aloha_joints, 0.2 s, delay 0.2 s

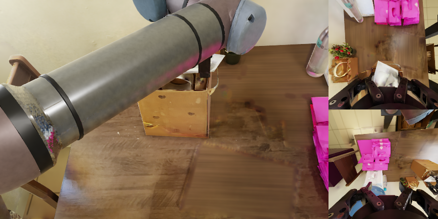R joints 44 -126 110 -94 -70 -40, 378 -373 431, 48 1 -88, 1 100 2, 87. L joints 49 -74 84 -101 -91 -129, 543 8 248, 0 0 -100, -100 3 0, 71. Camera 4 9 814, 57 13 -81, 8 -99 -10
[0.848, -1.283, 1.465, -1.756, -1.582, -2.249, 0.82, 0.770, -2.192, 1.920, -1.648, -1.220, -0.702, 1.00]

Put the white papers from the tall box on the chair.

[0.850, -1.281, 1.465, -1.753, -1.586, -2.247, 0.35, 0.770, -2.192, 1.920, -1.648, -1.220, -0.702, 1.00]
